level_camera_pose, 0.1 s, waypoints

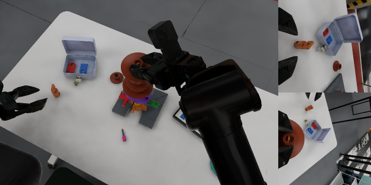R -2 641 422, -50 64 59, 76 0 65, 30. L -360 886 443, 59 57 57, 70 0 -72, 49. Camera 954, 0 89 46, 100 0 0
R499660355450564559576500565030 L410722361559557557570500428049

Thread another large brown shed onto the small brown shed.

R499665355450564558576500566017 L410722361560557557569500428049
